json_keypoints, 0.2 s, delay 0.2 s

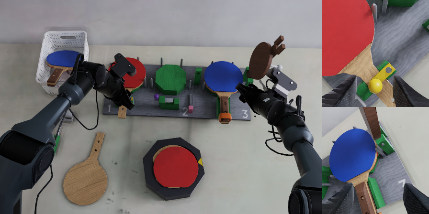R 462 -299 140, 65 9 -75, -36 -83 -42, 57. L 486 94 83, 27 -24 -93, -70 -71 -2, 45. Camera -2 -50 946, 46 2 -89, 4 -100 0
{"right": {"points": [383.2, -309.8, 230.5, 475.6, -266.9, 156.4, 447.8, -330.7, 124.4]}, "left": {"points": [453.9, 122.4, 195.5, 463.1, 70.5, 83.0, 508.5, 116.8, 84.0]}}

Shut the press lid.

{"right": {"points": [388.1, -361.7, 255.9, 493.4, -317.9, 202.2, 458.6, -365.0, 151.4]}, "left": {"points": [453.9, 122.6, 195.6, 462.4, 70.3, 83.1, 508.7, 117.2, 84.0]}}
